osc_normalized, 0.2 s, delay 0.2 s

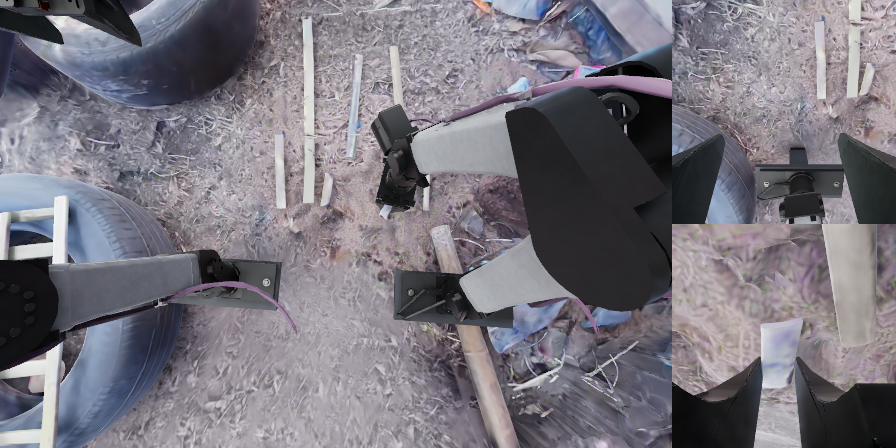R 191 -105 44, 4 1 -100, -20 -98 -2, 23. L 275 272 421, 48 1 -88, 0 -100 -1, 87. Camera 45 -15 639, 16 5 -99, 6 -100 -4

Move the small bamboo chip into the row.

[-0.003, 0.000, -0.036, 0.000, -0.005, -0.005, 1.00, 0.000, 0.000, 0.000, 0.000, 0.000, 0.000, -1.00]
